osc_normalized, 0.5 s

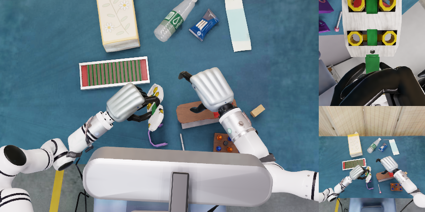R 409 -71 267, -10 67 -74, 88 40 24, 85, tips -30 84 132, -40 152 140, -43 79 92, -54 79 74, -68 84 61. L 374 20 192, -33 -87 -36, 67 -48 57, 21, tips 29 97 115, 53 118 134, 49 78 87, 63 78 74, 72 83 55. Camera 209 1 1117, 19 1 -98, 3 -100 0

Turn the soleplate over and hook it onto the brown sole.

[0.009, 0.032, -0.014, 0.508, -0.104, -0.271, -0.77, 0.000, 0.000, 0.000, 0.000, 0.000, 0.000, 0.000, 0.000, 0.000, 0.000, 0.000, 0.000, 0.000, 0.000, 0.000, 0.150, -0.002, 0.102, -0.235, 0.486, 0.195, 1.00, 0.000, 0.000, 0.000, 0.000, 0.000, 0.000, 0.000, 0.000, 0.000, 0.000, 0.000, 0.000, 0.000, 0.000, 0.000]
